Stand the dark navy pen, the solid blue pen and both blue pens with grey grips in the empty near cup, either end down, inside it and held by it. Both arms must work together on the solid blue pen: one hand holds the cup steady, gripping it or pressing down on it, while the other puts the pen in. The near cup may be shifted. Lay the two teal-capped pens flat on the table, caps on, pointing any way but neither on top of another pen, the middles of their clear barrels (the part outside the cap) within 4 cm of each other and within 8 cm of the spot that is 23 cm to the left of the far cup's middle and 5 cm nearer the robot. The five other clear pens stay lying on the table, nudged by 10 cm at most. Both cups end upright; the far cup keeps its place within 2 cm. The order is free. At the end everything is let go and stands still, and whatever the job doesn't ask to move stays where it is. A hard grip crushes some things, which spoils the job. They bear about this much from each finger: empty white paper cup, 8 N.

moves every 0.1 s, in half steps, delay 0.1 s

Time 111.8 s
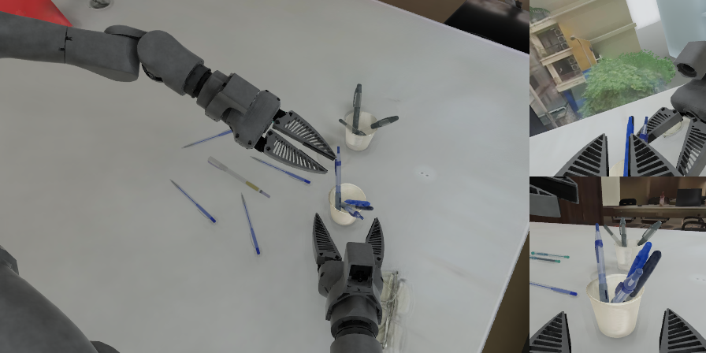C553 R539693370509533594600501491098e478644225 L529663379582532453444535425021e381603408

R497492490
R497492490
R498494494
R500496497
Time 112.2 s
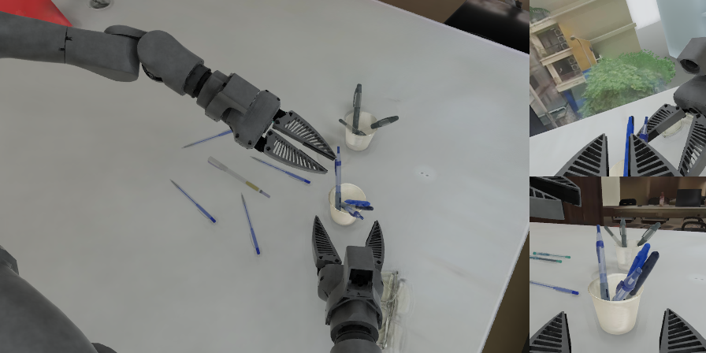C553 R539692368509533594600501491098e477643224 L529663379582532453444535425021e381603408

R500496500
R502496499
hold
hold
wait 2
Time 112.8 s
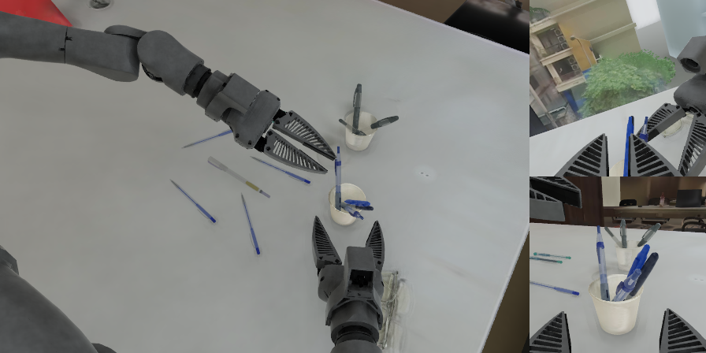C553 R539692368509532594600501491098e477643223 L529663379582532453444535425021e381603408

hold
hold
hold
hold
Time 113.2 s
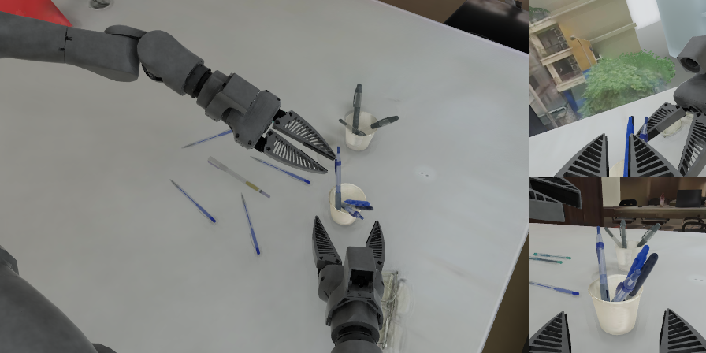C553 R539692368509532594600501491098e477643223 L529663379582532453444535425021e381603408

hold
hold
hold
hold
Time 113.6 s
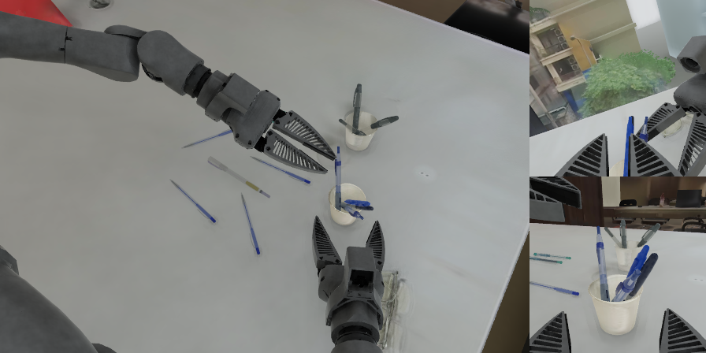C553 R539692368509532594600501491098e477643223 L529663379582532453444535425021e381603408

hold
hold
hold
hold
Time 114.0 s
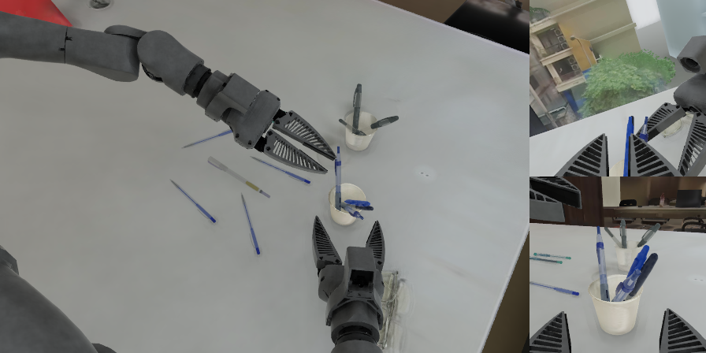C553 R539692368509532594600501491098e477643223 L529663379582532453444535425021e381603408

done
